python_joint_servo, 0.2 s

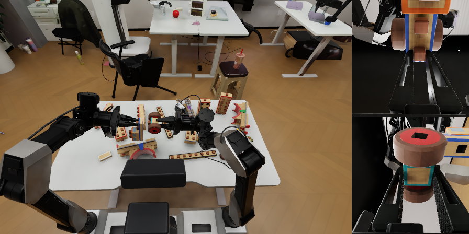R joints 28 111 -54 -75 65 106, 295 -7 293, -4 99 14, -1 14 -99, 31. L joints -15 98 -78 15 -69 -147, 292 83 304, 3 -96 -26, 100 3 -1, 13. Camera -86 -54 804, 62 -4 -78, -4 -100 1
right.servo_j([0.492, 1.943, -0.936, -1.310, 1.134, 1.853])
right.gripper.move(0.031)
left.servo_j([-0.254, 1.712, -1.355, 0.259, -1.198, -2.565])
left.gripper.move(0.013)

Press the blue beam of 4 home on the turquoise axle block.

right.gripper.move(0.000)
left.servo_j([-0.280, 1.703, -1.332, 0.189, -1.179, -2.616])
left.gripper.move(0.000)
